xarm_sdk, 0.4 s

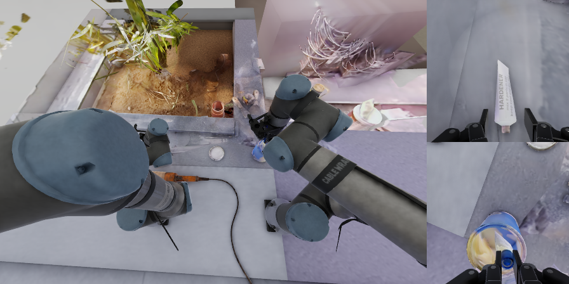R 322 -213 180, -5 -8 -100, 92 39 -8, 17. L 304 424 35, -4 57 -82, 100 7 0, 48. Camera 53 6 764, 39 4 -92, 5 -100 -2
right.set_servo_cartesian([322.4, -213.2, 179.6, -175.5, 3.3, 113.3])
right.set_gripper_position(167)
left.set_servo_cartesian([303.8, 423.6, 34.5, 179.8, -34.7, 94.1])
left.set_gripper_position(464)

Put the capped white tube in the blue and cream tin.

right.set_servo_cartesian([322.5, -211.2, 138.9, -175.4, 3.3, 113.3])
right.set_gripper_position(1)
left.set_servo_cartesian([302.8, 429.1, 23.1, 179.8, -34.7, 94.0])
left.set_gripper_position(461)
